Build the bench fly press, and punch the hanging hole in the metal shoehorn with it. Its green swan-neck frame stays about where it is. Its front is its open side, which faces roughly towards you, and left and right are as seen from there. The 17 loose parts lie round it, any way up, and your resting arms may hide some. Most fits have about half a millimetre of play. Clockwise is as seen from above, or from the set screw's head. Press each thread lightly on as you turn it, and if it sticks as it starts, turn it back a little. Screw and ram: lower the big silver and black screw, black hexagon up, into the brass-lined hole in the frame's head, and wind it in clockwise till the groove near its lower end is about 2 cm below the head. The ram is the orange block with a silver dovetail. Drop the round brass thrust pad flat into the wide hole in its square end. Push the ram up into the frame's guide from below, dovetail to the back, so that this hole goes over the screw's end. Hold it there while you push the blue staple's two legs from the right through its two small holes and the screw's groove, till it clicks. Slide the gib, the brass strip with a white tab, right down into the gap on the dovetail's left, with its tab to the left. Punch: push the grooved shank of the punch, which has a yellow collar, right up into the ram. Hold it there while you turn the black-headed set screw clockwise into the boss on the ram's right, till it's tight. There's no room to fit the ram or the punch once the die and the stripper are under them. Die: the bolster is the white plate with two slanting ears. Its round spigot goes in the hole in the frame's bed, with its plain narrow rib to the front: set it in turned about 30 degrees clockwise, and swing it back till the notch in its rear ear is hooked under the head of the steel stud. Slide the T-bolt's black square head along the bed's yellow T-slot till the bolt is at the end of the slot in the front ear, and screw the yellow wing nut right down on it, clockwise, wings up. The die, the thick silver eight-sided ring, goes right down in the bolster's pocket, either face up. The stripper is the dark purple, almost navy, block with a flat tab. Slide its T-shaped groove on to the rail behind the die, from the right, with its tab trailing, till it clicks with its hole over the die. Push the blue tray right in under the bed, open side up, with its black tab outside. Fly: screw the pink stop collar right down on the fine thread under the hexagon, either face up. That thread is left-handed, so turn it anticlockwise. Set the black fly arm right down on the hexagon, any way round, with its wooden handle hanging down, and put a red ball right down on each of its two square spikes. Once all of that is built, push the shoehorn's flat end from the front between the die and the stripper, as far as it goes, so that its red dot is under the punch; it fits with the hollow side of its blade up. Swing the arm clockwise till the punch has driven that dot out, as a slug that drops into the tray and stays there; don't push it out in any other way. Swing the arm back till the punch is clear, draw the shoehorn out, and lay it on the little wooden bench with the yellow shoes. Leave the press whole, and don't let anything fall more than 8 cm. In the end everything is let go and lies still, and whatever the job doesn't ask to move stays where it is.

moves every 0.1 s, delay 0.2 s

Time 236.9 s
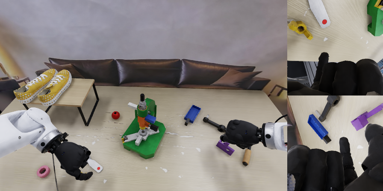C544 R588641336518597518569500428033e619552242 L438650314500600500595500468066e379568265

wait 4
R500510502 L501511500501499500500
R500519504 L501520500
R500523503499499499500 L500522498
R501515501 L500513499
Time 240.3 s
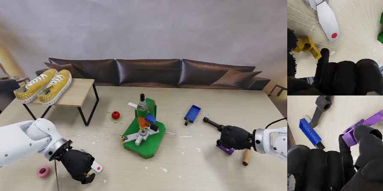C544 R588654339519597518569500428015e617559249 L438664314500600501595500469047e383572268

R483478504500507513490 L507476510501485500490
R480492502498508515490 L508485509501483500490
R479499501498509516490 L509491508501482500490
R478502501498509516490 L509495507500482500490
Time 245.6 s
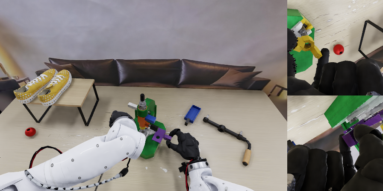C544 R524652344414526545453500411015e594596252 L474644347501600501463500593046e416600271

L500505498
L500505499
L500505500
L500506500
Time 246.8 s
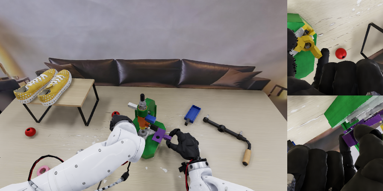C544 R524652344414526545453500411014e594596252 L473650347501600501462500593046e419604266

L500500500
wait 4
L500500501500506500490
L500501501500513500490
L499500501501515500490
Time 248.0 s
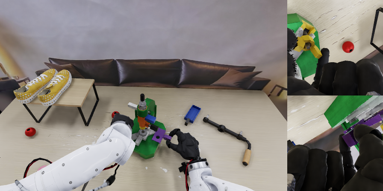C544 R524652344414526545453500411014e594596252 L474650348501600500485500599046e411602265

L498502502501515500490
L498502502500515500490
L498500501500515500490
L498498501500514501490
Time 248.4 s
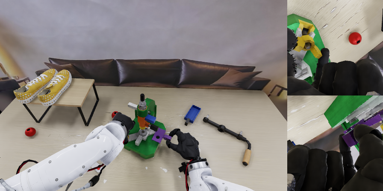C544 R524652344414526545453500411014e594596252 L474650349502600500507500600046e405599263

L498498501500514501490
L499498502501515500490
L498501502501515500490
L498504502500515500490
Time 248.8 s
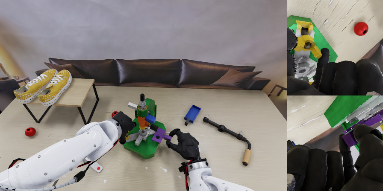C544 R524652344414526545453500411014e594596252 L474650349502600500526500597046e400596264

L498505502500515501490
L498503502500514501490
L498502501500514501490
L498502501500515501490
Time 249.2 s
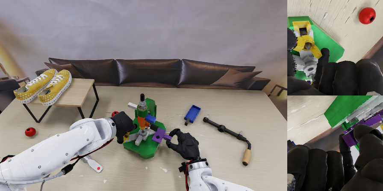C544 R524652344414526545453500411014e594596252 L475650350502600500547499588046e396593265

L498502501500515501490
L498501502500514501490
L498501502500515501490
L498501502500515500490
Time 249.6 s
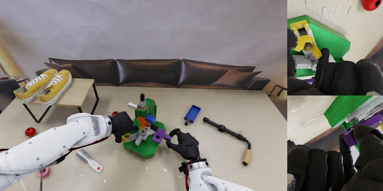C544 R524652344414526545453500411014e594596252 L475651350502600500568499574046e395589268

L499501502500514500490
L499502502500514501490
L501502501500515501490
L500502501500515501490
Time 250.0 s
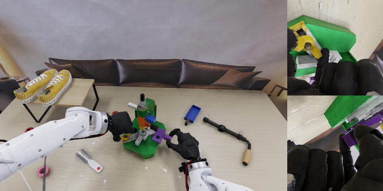C544 R524652344414526545453500411014e594596252 L475651351502600499582499557046e395586272

L500501502500515500490
L500501502500515500490
L500501502500514501490
L501500501500514501490
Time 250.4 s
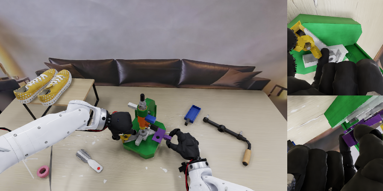C544 R524652344414526545453500411014e594596252 L476651351502600499593499537046e398583277

L501500501500515501490
L501501501500515501490
L501501502500515501490
L501501502500515500490
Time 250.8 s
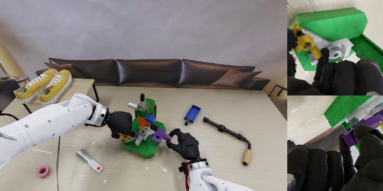C544 R524652344414526545453500411014e594596252 L476651351501600499599499516046e403579284

L500500501500515500490
L499501501500508501490
L499501502
hold
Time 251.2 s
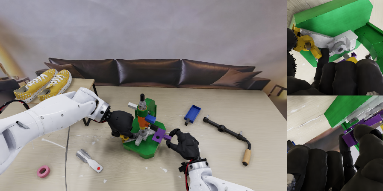C544 R524652344414526545453500411014e594596252 L477651351501600498600499496046e410575290

hold
L500500500
hold
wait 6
L500500500500500499490
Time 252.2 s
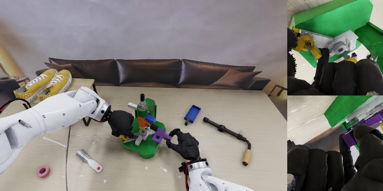C544 R524652344414526545453500411014e594596252 L477651351501600498600499495046e411575291

L500500500500500498490
L500500500501500497490
L501500501
L501500501500499497490
L501500501500499497490
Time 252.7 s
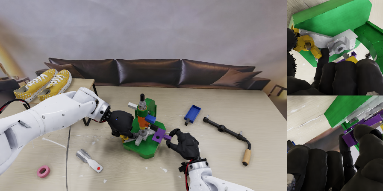C544 R524652344414526545453500411014e594596252 L477651351503600499600497494046e411575291

hold
hold
hold
hold
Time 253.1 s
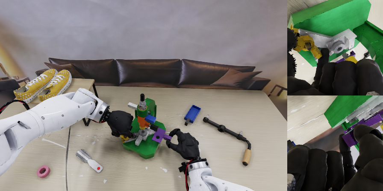C544 R524652344414526545453500411014e594596252 L477651351505600499600495495046e410576290

L501500500501500499519
L501500500501500499519
L501500500500500500516
hold
hold
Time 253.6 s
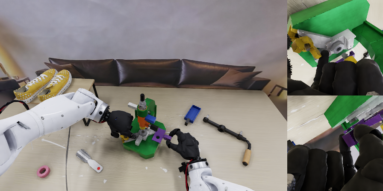C544 R524652344414526545453500411014e594596252 L477651351506600500600494495057e410576290

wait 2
L501491500500494499500
L500482500500489499500
L498485498500486500500
L500492497500485500500
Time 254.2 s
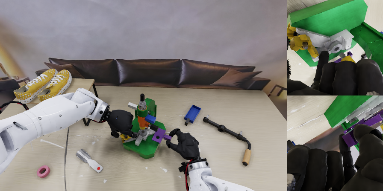C544 R524652344414526545453500411014e594596252 L477649352505600500600495501059e407576289

L501498494499485500496
L500499495499484500500
L500500495499484499500
L500500495500485499500
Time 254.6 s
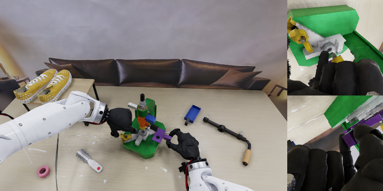C544 R524652344414526545453500411014e594596252 L477646352504600501598496521059e400578282

L500501495499485500500
L501500495499485500500
L501500496500485500494
L500500496499485500494
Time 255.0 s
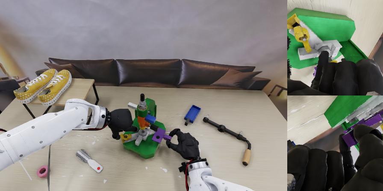C544 R524652344414526545453500411014e594596252 L477646351504600501590496544058e395582275

L500500496499484500500
L500500496500484500500
L501500495499485500500
L501500495499485500500
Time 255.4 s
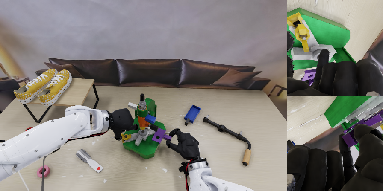C544 R524652344414526545453500411014e594596252 L477646351503600502575497566052e394586270

L502499496499485500493
L503500495499485500493
L503500496499485500500
L503500496499485500500
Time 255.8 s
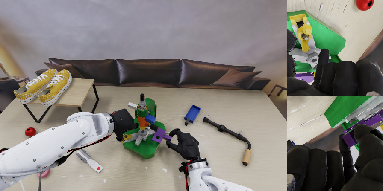C544 R524652344414526545453500411014e594596252 L476646350501600501558498581047e394589267

L503500496500485500500
L503500496500485499500
L503500495499485499493
L503500496499484500493
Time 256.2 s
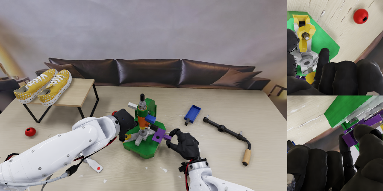C544 R524652344414526545453500411014e594596252 L476646350500600501540499592045e397593265

L503503497499486500500
L504507497499489499500
L502512497499492500500
L501514497499495500500
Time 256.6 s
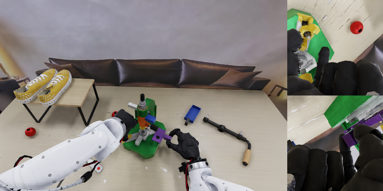C544 R524652344414526545453500411014e594596252 L476646349500600501519499598038e402597265

L501509497
L500508498
L501508499500499500500
L500509498500498500500
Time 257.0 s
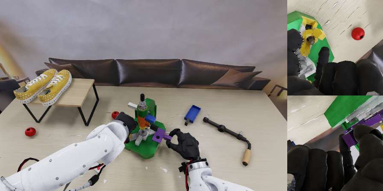C544 R524652344414526545453500411014e594596252 L476649349500600500510500599038e405599265

L501509498499498500500
L500510498499498500500
L500509498500498500500
L501507498
